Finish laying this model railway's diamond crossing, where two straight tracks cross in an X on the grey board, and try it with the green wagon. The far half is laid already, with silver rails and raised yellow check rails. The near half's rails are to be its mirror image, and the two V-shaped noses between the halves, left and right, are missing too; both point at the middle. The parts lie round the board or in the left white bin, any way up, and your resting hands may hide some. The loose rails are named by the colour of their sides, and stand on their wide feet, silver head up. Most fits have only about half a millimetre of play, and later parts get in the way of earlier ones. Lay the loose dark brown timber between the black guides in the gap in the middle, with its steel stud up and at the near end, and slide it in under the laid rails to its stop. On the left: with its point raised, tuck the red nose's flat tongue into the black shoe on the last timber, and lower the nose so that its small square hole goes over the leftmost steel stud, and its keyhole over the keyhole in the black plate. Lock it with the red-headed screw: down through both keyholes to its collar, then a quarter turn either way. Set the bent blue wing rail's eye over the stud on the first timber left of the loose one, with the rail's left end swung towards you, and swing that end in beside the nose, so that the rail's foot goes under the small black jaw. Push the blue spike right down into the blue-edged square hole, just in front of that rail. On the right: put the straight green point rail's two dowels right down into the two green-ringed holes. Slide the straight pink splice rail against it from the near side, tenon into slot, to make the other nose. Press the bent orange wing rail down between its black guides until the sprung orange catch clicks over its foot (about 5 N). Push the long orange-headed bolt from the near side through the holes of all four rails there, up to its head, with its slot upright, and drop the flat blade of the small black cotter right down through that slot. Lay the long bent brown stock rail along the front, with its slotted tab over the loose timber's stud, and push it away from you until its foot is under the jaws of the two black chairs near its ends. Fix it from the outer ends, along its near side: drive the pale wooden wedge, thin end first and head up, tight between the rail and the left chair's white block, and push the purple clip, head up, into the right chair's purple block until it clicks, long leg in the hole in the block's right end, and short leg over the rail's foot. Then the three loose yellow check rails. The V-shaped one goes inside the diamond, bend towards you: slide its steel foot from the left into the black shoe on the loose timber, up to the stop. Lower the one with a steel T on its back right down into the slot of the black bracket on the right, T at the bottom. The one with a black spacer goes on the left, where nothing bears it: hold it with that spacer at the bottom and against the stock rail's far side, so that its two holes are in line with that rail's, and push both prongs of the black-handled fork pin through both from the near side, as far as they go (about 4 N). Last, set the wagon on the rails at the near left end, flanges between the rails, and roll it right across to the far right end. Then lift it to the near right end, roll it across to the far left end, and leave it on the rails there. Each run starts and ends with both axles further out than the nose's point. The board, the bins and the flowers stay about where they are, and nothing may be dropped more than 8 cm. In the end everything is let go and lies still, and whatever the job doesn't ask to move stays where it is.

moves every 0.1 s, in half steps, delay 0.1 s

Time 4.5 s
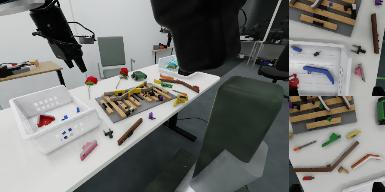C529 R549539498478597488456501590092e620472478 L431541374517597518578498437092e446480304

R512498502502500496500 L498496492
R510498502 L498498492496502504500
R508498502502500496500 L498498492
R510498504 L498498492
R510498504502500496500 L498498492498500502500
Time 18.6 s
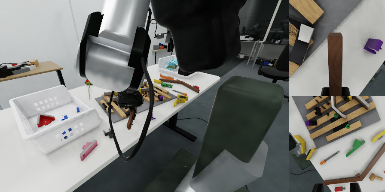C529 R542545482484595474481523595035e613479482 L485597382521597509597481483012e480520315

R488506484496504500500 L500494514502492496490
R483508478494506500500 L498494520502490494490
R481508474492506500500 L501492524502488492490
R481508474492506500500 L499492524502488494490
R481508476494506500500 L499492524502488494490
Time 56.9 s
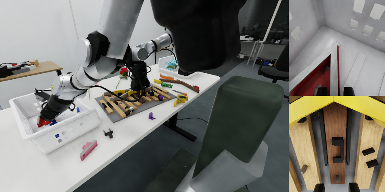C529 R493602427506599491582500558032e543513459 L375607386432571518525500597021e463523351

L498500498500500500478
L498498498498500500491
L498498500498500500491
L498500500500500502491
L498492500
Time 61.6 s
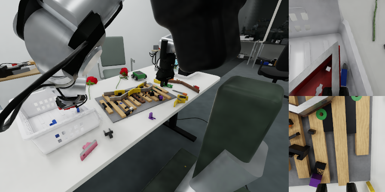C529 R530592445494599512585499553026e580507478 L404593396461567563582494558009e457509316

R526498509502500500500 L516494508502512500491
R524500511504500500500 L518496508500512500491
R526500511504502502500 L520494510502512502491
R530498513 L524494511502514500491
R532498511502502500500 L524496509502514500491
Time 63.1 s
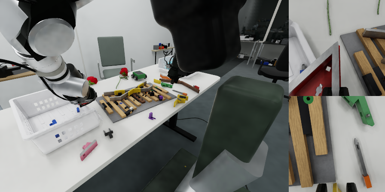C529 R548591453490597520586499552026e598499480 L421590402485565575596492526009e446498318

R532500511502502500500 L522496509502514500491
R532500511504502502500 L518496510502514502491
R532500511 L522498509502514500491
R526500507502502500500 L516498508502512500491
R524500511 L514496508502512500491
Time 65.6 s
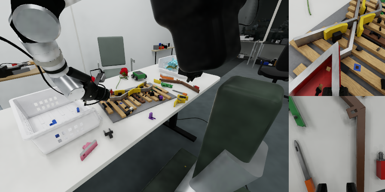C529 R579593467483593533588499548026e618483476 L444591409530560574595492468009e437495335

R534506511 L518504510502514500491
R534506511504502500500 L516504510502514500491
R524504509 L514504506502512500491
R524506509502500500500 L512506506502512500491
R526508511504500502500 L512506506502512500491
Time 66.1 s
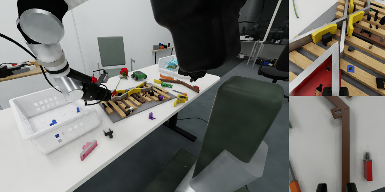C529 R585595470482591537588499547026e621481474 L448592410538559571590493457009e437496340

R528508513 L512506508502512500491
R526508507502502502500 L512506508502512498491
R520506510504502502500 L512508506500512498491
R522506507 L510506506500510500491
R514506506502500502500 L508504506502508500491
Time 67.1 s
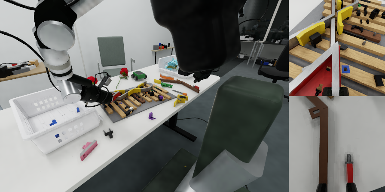C529 R594598474480589542589499546026e624482471 L451596412547558566584494446009e439502347

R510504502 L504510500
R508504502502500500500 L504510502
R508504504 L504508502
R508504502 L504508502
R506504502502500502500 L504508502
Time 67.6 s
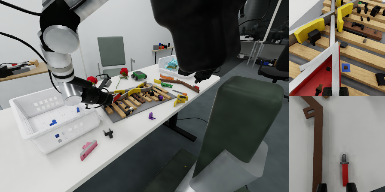C529 R596599475479588543589499546026e624482470 L451598411547558566584494446009e441504349

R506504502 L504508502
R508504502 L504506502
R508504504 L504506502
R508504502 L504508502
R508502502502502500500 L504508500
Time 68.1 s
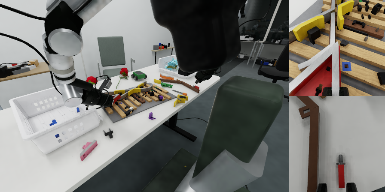C529 R598600476478587544589499546026e625483470 L451600411547558566584494446009e443506350

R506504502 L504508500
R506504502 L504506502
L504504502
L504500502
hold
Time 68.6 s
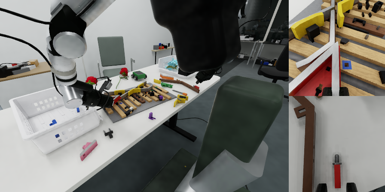C529 R599600476479587545589498545026e625483469 L451602411548558566584493446009e444508351

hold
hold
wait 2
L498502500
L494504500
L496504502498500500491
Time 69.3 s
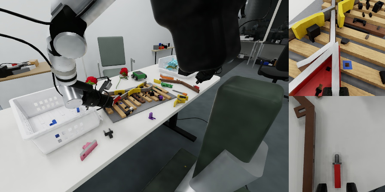C529 R599601476479587545589499545026e625483469 L451602411547558566584494446009e444508351

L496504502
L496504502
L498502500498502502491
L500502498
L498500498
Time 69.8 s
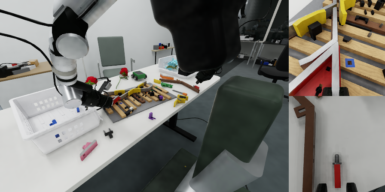C529 R599601476479587545589499545026e625483469 L450603412547559565584494446009e445508352

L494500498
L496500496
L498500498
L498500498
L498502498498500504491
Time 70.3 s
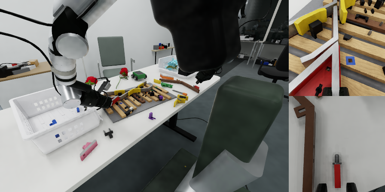C529 R599601476479587545589499545026e625483469 L449603411547560565584494445009e445508352

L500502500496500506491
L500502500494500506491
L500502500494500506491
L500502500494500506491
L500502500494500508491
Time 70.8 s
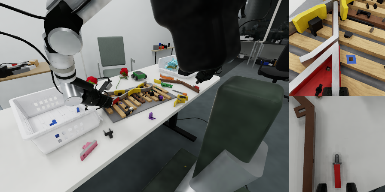C529 R599601476479587545589499545026e625483469 L449603411544564563584496446009e442505350

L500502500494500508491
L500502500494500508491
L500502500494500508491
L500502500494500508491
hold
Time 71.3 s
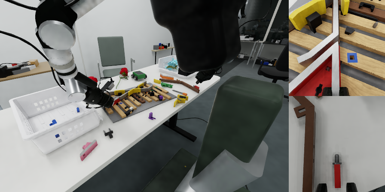C529 R599601476479587545589499545026e625483469 L449604411538570560584499446009e439501349

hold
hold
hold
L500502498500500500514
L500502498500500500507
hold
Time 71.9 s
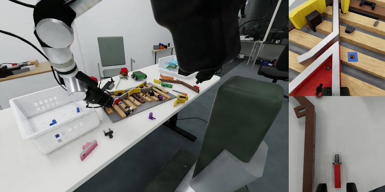C529 R599601476479587545589499545026e625483469 L449604411538572559584500446014e438500349

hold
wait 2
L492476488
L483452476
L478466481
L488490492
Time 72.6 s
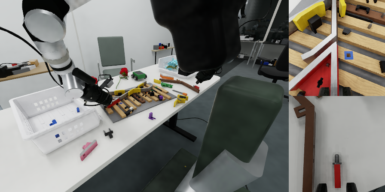C529 R599601476479587545589499545026e625484469 L448599409538571559584500446016e436496346

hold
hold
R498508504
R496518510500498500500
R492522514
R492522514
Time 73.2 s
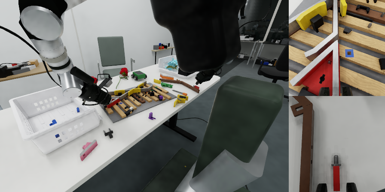C529 R599603477479587544589498546026e625485469 L447598408538571559584500446016e435495345

R492522512
R492520512
R492512508
R494510506
R494512506
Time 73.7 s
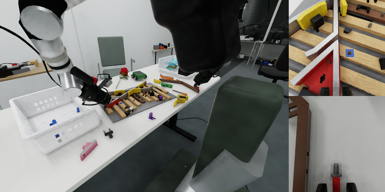C529 R598607479479587544589498546026e623489468 L447598408538571559584500446016e435495345

R494510506
R496506506
R498504504
R498502502
R496500502500500502474
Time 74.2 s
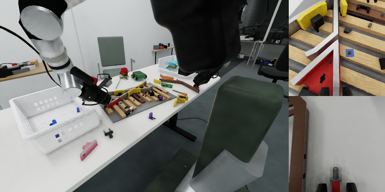C529 R598609480479587544589498546026e623490468 L447598408538571559584500446016e435495345

R498500502500500500474
R500500502500498500489
R500500502500500500491
R500500500500500500491
R500500500500500500491
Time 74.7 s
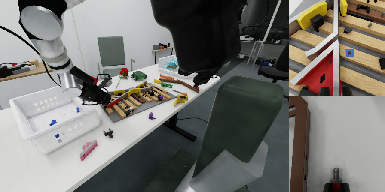C529 R597609480478587544589499546010e623490468 L447598408538571559584500446016e435495345

R500490500
R500482500
R502464502
R504452502
R504468504
R504490502
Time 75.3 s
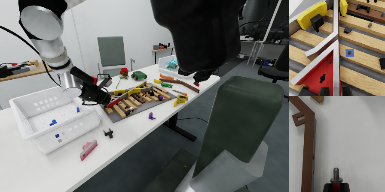C529 R597603480478587544589499546010e623485470 L447598408538571559584500446016e435495345

hold
hold
R494492494496502502491 L504498500500496496500
R484484490492506504491 L506496502498492494500
R480482492492508506491 L508494502498492492500
R484486498496504504491 L506496500498494494500
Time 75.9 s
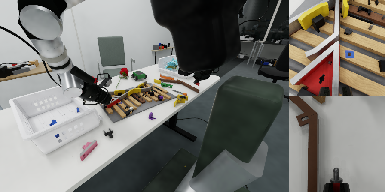C529 R595600479478588542590502544010e624482471 L448598408538571560586497449016e435494345

R484490496496504502491 L506494502498492492500
R478488493494506504491 L510492502496488490500
R472486491494506506491 L512490502496486488500
R476486493494506506491 L510490502498486488500
R476486493494506506491 L510492502496486490500
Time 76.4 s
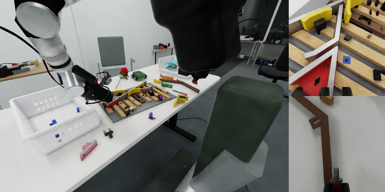C529 R590597477477589538592508539010e623480473 L450596409538570561590488458016e435493344

R476486493494506506491 L512492502496486490500
R474488491492506506491 L512490502496486488500
R474488493492506504491 L510490502496486488500
R472488493494506504491 L512490502498488488500
R472488493496506506491 L512490502498486488500
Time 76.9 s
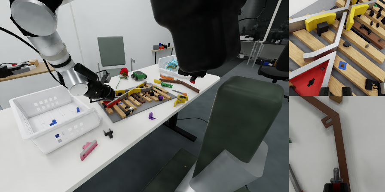C529 R585595474475591534594514532010e622478474 L452593409536568563593478471016e434492342

R472488491496506506491 L512490500496486488500
R474488491494506504491 L512490500496486490500
R480492494496502504491 L508494502498492494500
R480492496496502504491 L510494502498492492500
R478490493494506504491 L512492502496488490500
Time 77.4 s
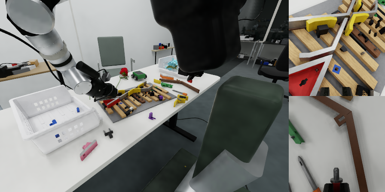C529 R579592471473591531594519527010e622478475 L455591410535567565593469481016e434491339

R472488491494506506491 L512490502496486488500
R472488491496504506491 L512490502498486488500
R480492494498504502491 L508492500498490492500
R480494494496504502491 L510492500498490492500
R474492491494504506491 L510490502498488490500
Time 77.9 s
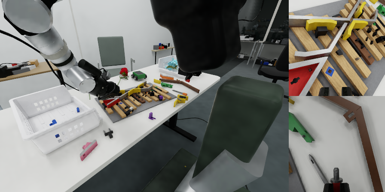C529 R574590469472592528595522522010e621477476 L457589410534566567592461492016e434490337

R470490489494504506491 L512490502496488488500
R470490487494506504491 L512490500496486488500
R478492493496504504491 L508492502498490494500
R478494493496504504491e504506494 L510494500498492492500
R474494491496504504491 L510492502498488490500
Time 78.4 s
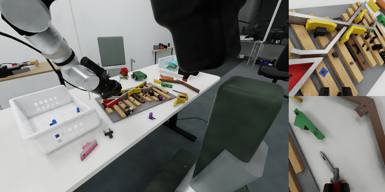C529 R568588466470592525595527517010e620478476 L460587410533566568588453503016e434490335

R472492485494506506491 L512490502496486488500
R474492485494506504491 L514490500496486488500
R480494492496504504491 L508492502498492494500
R478494493496502504491 L510492500498492492500
R474492489494504504491 L510490502498488490500
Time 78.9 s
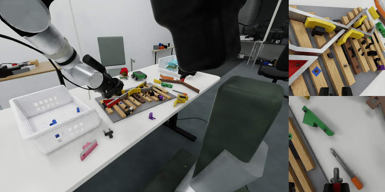C529 R563587464468592522595530512010e620480476 L462585411531565569583446513016e435490332

R468490487494504506491 L512490502496486488500
R470492489496504506491 L514490500496486488500
R480494492496504504491 L510492500498490492500
R478494491496504504491 L510494500498490492500
R472492491496506504491 L510492502498488490500
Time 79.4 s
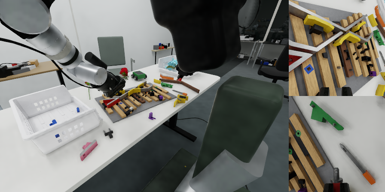C529 R557585461466592520594534507010e619481476 L465582411529565570576440524016e436490328

R468492487494506504491 L512490502496488490500
R470492487494504506491 L512490500496486490500
R478494493496502504491 L510492500498490492500
R478494493496504504491 L512494500498490492500
R472492491496504504491 L512490502498488490500
